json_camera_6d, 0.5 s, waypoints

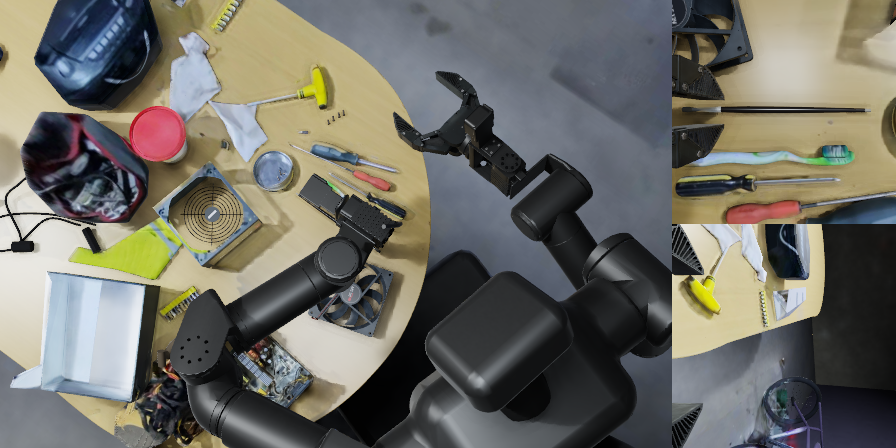R 140 -256 1281, -67 -65 36, 72 -69 10, 108. L 50 21 1369, 1 11 99, 58 -81 8, 25. Camera 1409, 1 -11 -99
{"right": {"position": [0.140, -0.256, 1.281], "rotation": [-0.188, -0.326, -0.927, 0.718, -0.690, 0.097], "gripper": 0.108}, "left": {"position": [0.050, 0.021, 1.369], "rotation": [-0.818, -0.572, 0.070, 0.576, -0.813, 0.084], "gripper": 0.025}}

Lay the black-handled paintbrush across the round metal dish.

{"right": {"position": [0.140, -0.256, 1.281], "rotation": [-0.188, -0.326, -0.927, 0.718, -0.690, 0.097], "gripper": 0.108}, "left": {"position": [0.014, -0.002, 1.369], "rotation": [-0.817, -0.575, 0.055, 0.577, -0.811, 0.093], "gripper": 0.025}}
